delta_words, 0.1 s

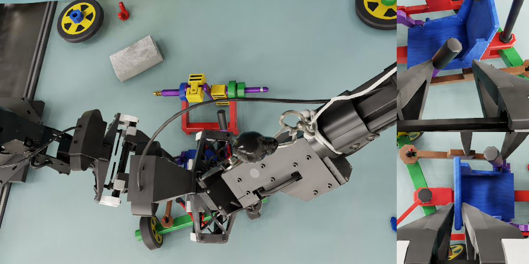R -166 590 150, -50 84 19, 10 -17 98, 6. L -238 619 194, 83 55 -12, -15 1 -99, 35. Camera 707, -25 89 37, 96 27 0

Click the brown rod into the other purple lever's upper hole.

R right 0 tipaway 0 close 4 L right 10 up 14 tipnear 1 ccw 1 tipright 2 close 1
